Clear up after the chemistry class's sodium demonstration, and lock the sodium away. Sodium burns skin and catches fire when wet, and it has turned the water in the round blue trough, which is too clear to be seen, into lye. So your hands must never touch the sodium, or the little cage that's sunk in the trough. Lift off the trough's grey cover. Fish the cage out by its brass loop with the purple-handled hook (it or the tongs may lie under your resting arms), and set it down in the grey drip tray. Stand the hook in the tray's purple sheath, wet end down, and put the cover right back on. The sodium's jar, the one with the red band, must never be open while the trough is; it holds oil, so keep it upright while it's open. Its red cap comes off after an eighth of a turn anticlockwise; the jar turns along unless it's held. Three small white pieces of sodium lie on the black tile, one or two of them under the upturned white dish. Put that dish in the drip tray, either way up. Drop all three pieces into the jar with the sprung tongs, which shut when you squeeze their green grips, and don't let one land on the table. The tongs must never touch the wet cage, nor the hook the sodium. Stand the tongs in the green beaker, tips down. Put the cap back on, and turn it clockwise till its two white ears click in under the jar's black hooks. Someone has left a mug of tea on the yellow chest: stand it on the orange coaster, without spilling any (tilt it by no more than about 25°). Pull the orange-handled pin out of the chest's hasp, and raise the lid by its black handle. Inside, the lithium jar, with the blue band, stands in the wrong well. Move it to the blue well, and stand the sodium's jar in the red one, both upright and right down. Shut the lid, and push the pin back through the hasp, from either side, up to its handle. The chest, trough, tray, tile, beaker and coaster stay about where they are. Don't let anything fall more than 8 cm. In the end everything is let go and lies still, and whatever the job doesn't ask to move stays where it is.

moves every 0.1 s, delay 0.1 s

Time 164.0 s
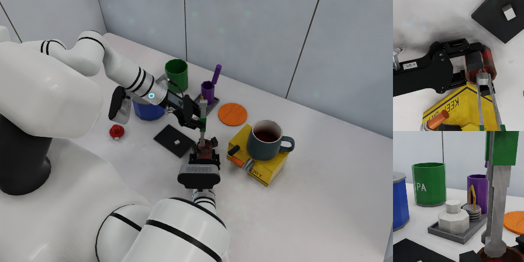C554 R507704381503534594600500497047e516637267 L505667381570571501499499600030e394613382

L501500500500499500514
L501500500500499500506
hold
L500499498
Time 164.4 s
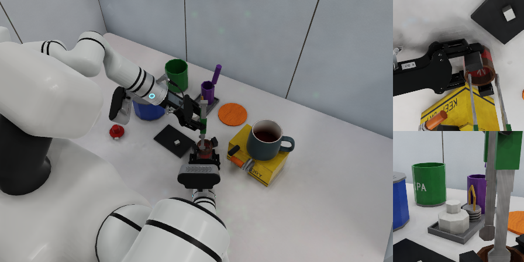C554 R507704381503534594600500497047e516637267 L505667381570571502498499600038e394614382

hold
hold
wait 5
L494490503
L488480505500499500500
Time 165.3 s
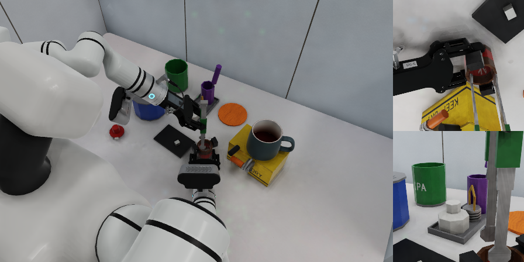C554 R507704381503534594600500497047e516637267 L505666381570571502498499600037e393614382

L477490511500496500500
L469504513500495500500
L469509515500495501500
L480505510500496500500
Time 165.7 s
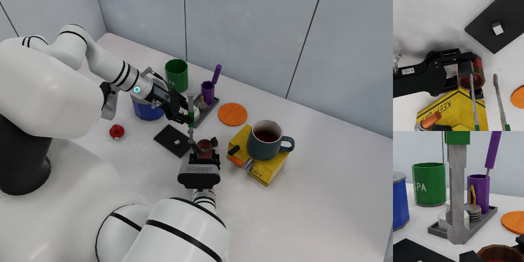C554 R507704381503534594600500497047e516637267 L495663384570571505493500600037e386612382

L487507507
L489510505500498500500
L489510506
L492508505500498500500
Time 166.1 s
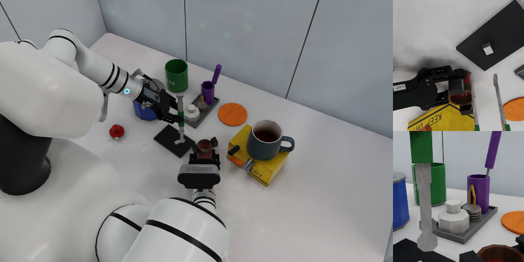C554 R507704381503534594600500497047e516637267 L490667387570571507490500599037e379614380

L494506504e493506493
L495506502500498500500
L496505501
L496505501
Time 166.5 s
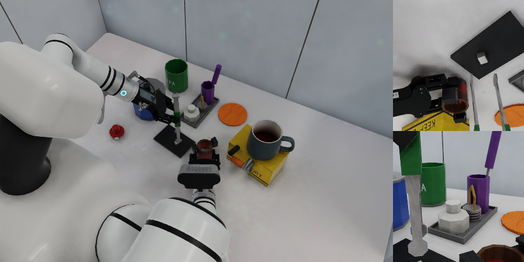C554 R507704381503534594600500497047e516637267 L487669388570571509487500599037e377616377

L496505502
L496505502500499500500
L497502502
hold
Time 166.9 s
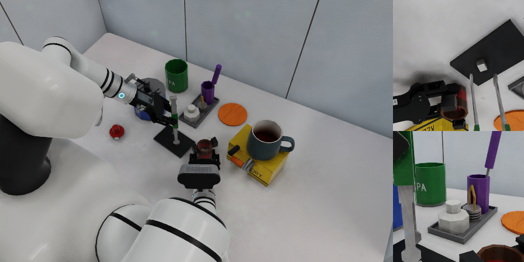C554 R507704381503534594600500497047e516637267 L485671389569571510487500599037e375616376

hold
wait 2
L500506500
L500512500
L500515500
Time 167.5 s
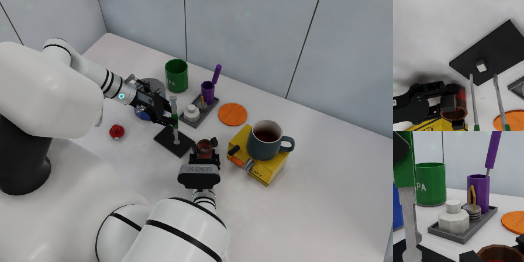C554 R507704381503534594600500497047e516637267 L485672389570571510487500599037e375617376

L501513500
L500510500
L500508500
L501505500
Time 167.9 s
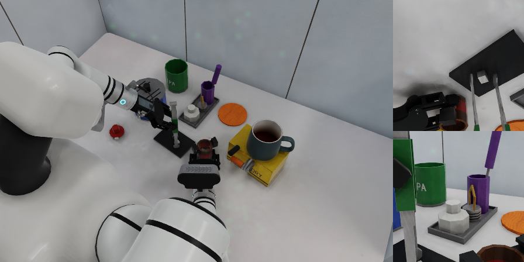C554 R507704381503534594600500497047e516637267 L485677389570571510486500599037e375619374

L500502499
L500501499500500499484
L500501500500500499484
L500501500500500500490
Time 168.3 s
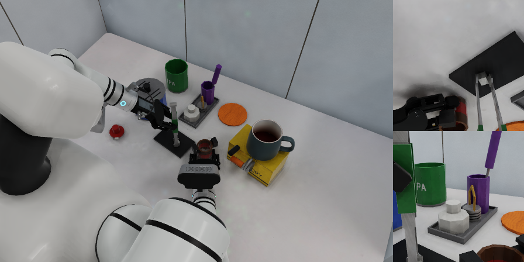C554 R507704381503534594600500497047e516637267 L485678389570571510486500599030e375619373

L500500500500500500492
L500500500500500500492
L500501500500500500492
L500495500
L500489500
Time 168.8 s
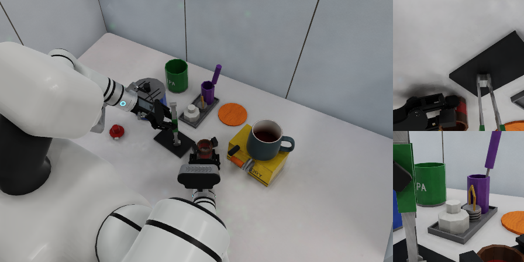C554 R507704381503534594600500497047e516637267 L485678389570570510486500599029e374619373

L500485500
L500486500
L500492500
hold
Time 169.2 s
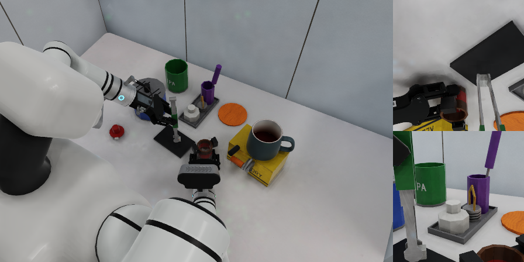C554 R507704381503534594600500497047e516637267 L486672389571570510486500599029e374617375

hold
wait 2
L509488496
L518475493
L530471488
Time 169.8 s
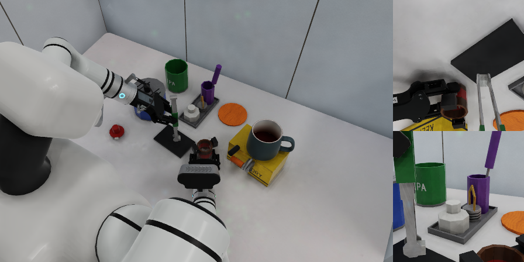C554 R507704381503534594600500497047e516637267 L487669388570571510485500599029e377617376

L534477486
L532487486
L525497489
L517503492
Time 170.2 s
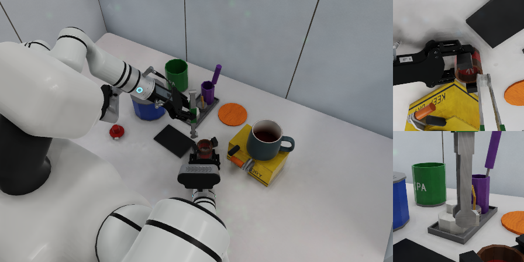C554 R507704381503534594600500497047e516637267 L499661383571570510486500599029e390616380

L515502493
L510502495
L506505497
L503507499
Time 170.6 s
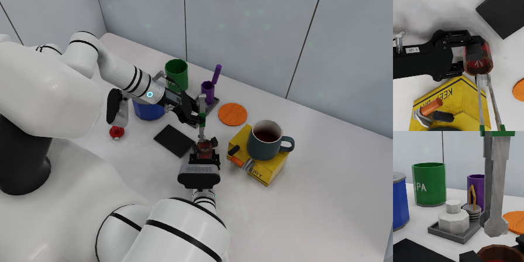C554 R507704381503534594600500497047e516637267 L504662381570570510486500599029e395617380

L503507499
L502507499
L502507499
L502507499
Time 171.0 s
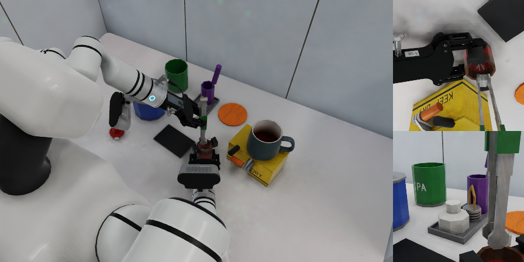C554 R507704381503534594600500497047e516637267 L505665381570570510486500599029e396618379

L502505499
L501503500
hold
L500501500500500501514
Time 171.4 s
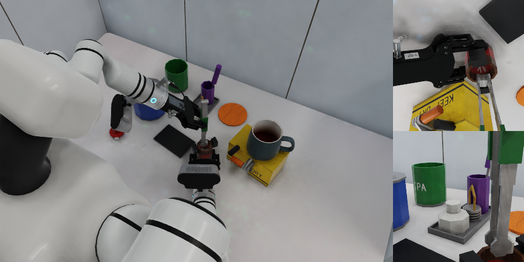C554 R507704381503534594600500497047e516637267 L506666381570570510486500599029e396619378

L500501499500500501506
hold
hold
hold
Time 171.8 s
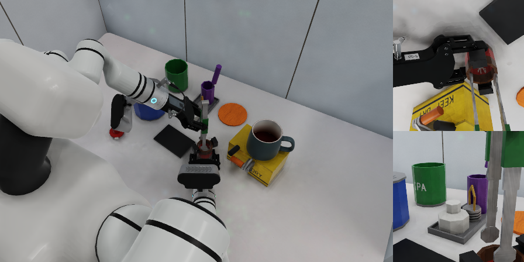C554 R507704381503534594600500497047e516637267 L506666381570571510486500599037e396619378

hold
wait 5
L498489507500498500500
L497478513500496500500
L494481524501493500500
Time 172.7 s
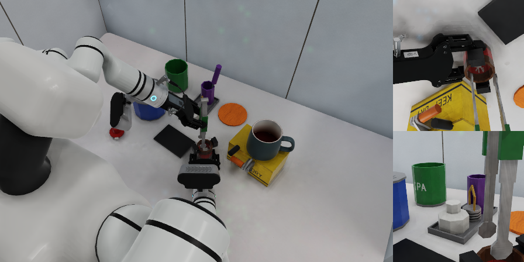C554 R507704381503534594600500497047e516637267 L505664382569571511484500599037e397618379

L490491531501491501500
L488496535501490501500
L493497521500494500500
L493497521500494500500
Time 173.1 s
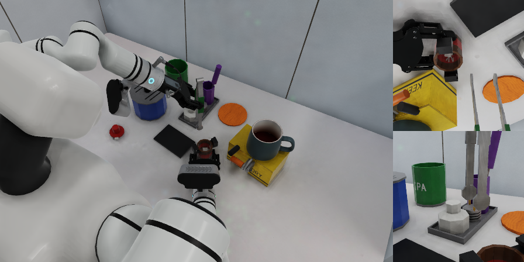C554 R507704381503534594600500497047e516637267 L502659394567571520472500596037e396615381

L491496530500491500500
L488496537500489501500
L492498522500493501500
L493496521500493501500
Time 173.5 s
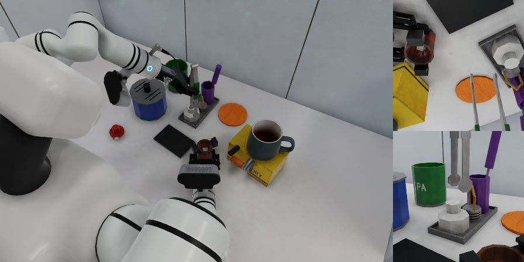C554 R507704381503534594600500497047e516637267 L499658405564572528461500592037e395614382

L491495529500491500500
L490494536501490500500
L493497522500494501500
L493496522500494500500
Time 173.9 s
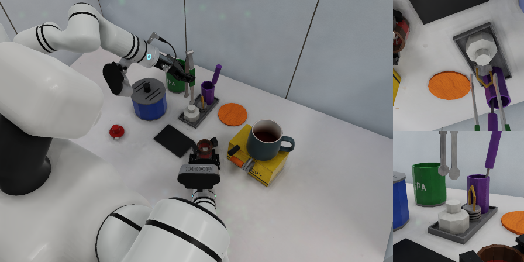C554 R507704381503534594600500497047e516637267 L495656416560572535450500587037e395612383

L491495529500491500500
L489494536501489501500
L494496521501494500500
L494496522500494500500
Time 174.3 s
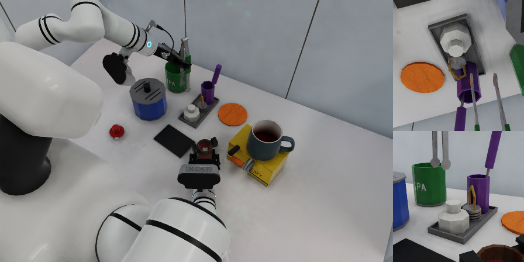C554 R507704381503534594600500497047e516637267 L492655427555572542440500580037e397610385

L491495530499491500500
L489493536500489500500
L494496521501493501500
L494495521501494501500
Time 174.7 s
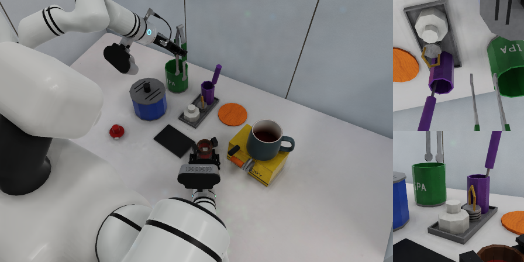C554 R507704381503534594600500497047e516637267 L488653438549573548430500572037e399607386

L492494529500491500500
L489494535500489500500
L495495521500494500500
L498509515500497501500
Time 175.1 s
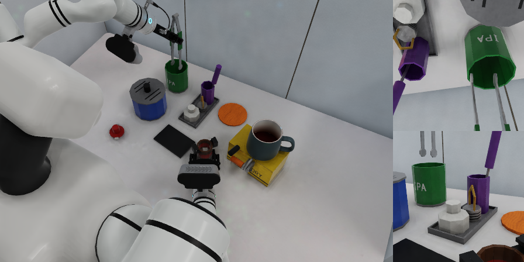C554 R507704381503534594600500497047e516637267 L485652449542573553422500563037e402605387

L498524516499496501500
L498520510498497501500
L503521503498500501500
L505526502497500501500
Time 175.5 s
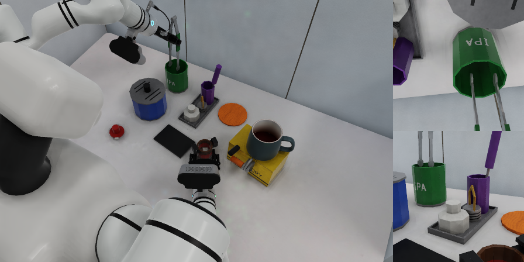C554 R507704381503534594600500497047e516637267 L483659455538575554419499559037e405605387

L502523500497500502500
L504518500497501502500
L505518501497501502500
L503517501497500502500
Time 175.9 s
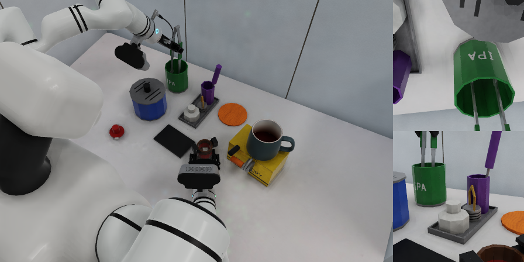C554 R507704381503534594600500497047e516637267 L484669455536579550419499559037e409605385

L504512500
L503510500498500500500
L503509500498500501500
L503506501
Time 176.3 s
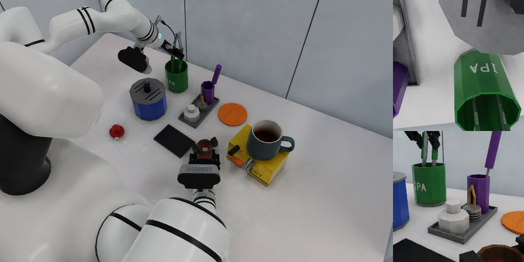C554 R507704381503534594600500497047e516637267 L484675456534581548419499559037e413605385

L504505500499501500500
L502506500498500500500
L502506501
L503506501499500501500
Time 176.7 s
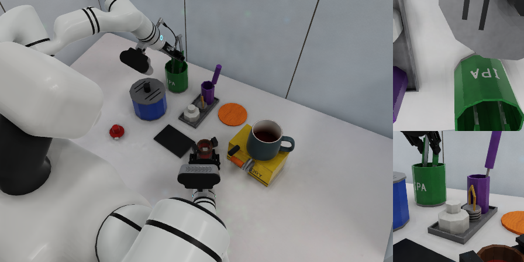C554 R507704381503534594600500497047e516637267 L485677456533582546419500559037e417603384

L502503500
L503499499
hold
L500500500500501499524
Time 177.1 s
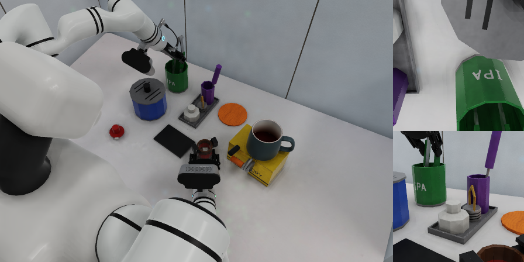C554 R507704381503534594600500497047e516637267 L485679456532583546419499559037e419602383

L500500500500500499524
L499500501500500500514
hold
hold
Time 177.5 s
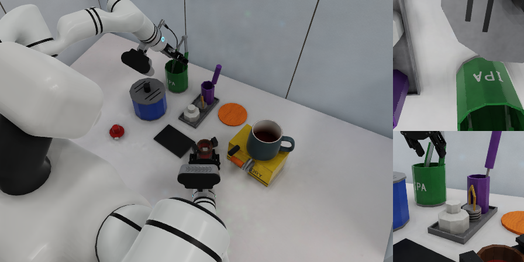C554 R507704381503534594600500497047e516637267 L485679456533583545419499559060e418603384

hold
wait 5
L496488493
L491475487
L481477482500500501477
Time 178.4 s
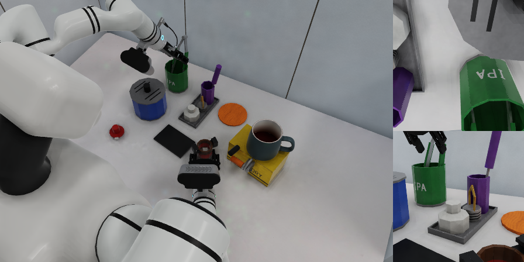C554 R507704381503534594600500497047e516637267 L485675454534583545420500559060e415603384

L474484480499499502477
L479492485499500502486
L480497484
L476501477498500502500
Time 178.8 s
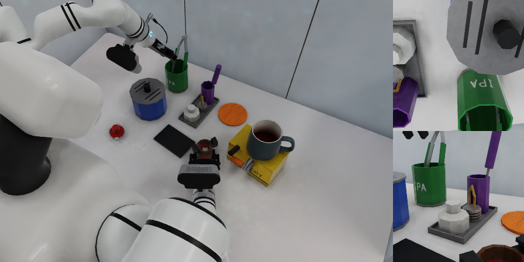C554 R507704381503534594600500497047e516637267 L478668446533583544420500560037e404606386

L472503473497500503500
L482502485
L483503485
L478502478499501501500
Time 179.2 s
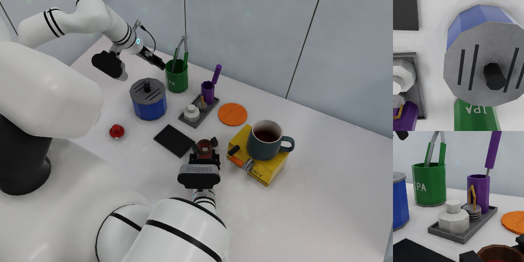C554 R507704381503534594600500497047e516637267 L470668437532585542420500560037e396609385

L472504473498501503500
L482503485
L484505485498500501500
L479506478498500501500
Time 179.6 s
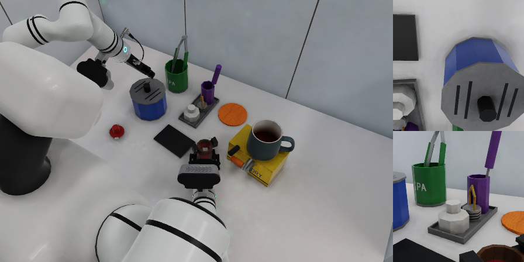C554 R507704381503534594600500497047e516637267 L463669429530586540421500561037e388611383

L473509473498500502500
L483506484
L484509486498500502500
L481512479
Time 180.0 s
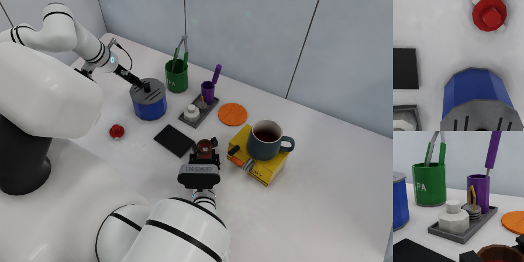C554 R507704381503534594600500497047e516637267 L455672421529588538421500561037e381614380

L475515474498500502500e481513483
L484509485
L486511485498500501500
L484515480498501501500
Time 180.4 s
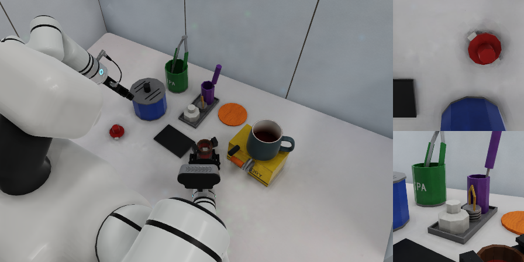C554 R507704381503534594600500497047e516637267 L448676413528589536421499561037e375617375

L481518479498500502500
L487512486
L490510488499500501500
L491509489
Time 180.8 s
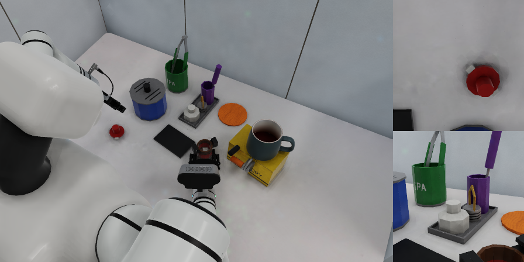C554 R507704381503534594600500497047e516637267 L442682406526590535421499562037e370620370

L492508490499500500500
L494506492
L495505494499500500500
L496504495
